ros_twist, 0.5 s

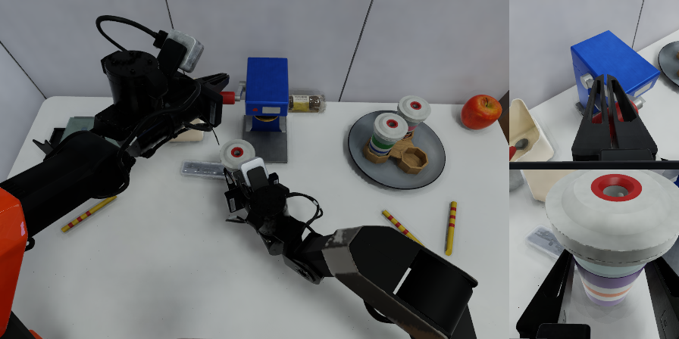R 394 44 83, 87 44 -22, 45 -89 0, 52. L 453 65 269, 80 -54 -26, -56 -83 0, 3. Camera 56 0 656, 50 2 -86, 3 -100 0

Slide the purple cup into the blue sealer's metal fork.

right_twist: {linear: {x: 0.042, y: -0.076, z: -0.005}, angular: {x: 0.00, y: 0.00, z: -0.28}}
right_gripper: {position: 0.012}
left_twist: {linear: {x: 0.000, y: 0.000, z: 0.000}, angular: {x: 0.00, y: 0.00, z: 0.00}}
left_gripper: {position: 0.002}
